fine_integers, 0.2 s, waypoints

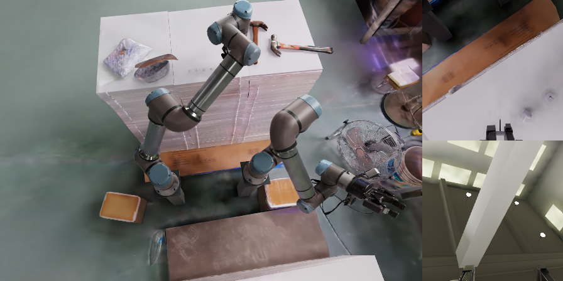R -333 -644 1205, -72 -50 47, 35 -86 -38, 62. L 459 -169 1145, 4 2 -100, 54 84 4, 10. Camera -340 44 2097, 38 -5 -92, -12 -99 0
-33253,-64415,120527,13387,7810,-25745,6243,45908,-16917,114515,8771,29830,522,1029

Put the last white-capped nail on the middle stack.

-33325,-64438,120514,13331,7743,-25689,6219,47471,-17314,111315,8165,30349,22,3
